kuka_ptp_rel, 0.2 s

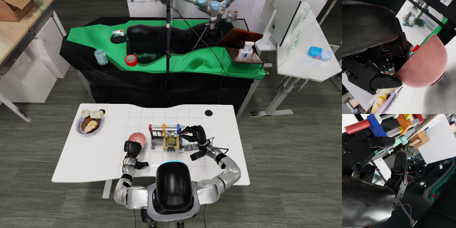R joints -35 -60 55 10 -2 -34 -54, 324 -77 261, 35 88 -32, 38 18 91, 16, tips -8 75 126, 1 101 124, -44 50 62. L joints -13 31 -29 26 92 20 24, 358 237 68, 52 49 -70, -76 63 -12, 1, tips -13 -84 122, -10 -95 122, -52 -47 58. Camera -146 11 1138, 57 -3 -82, -7 -100 -1

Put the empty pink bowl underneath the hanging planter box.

R: GRIP(22.7)
L: PTP_REL {A1 0.08, A2 -0.03, A3 0.05, A4 0.01, A5 -0.01, A6 0.01, A7 0.06}
L: GRIP(0.0)
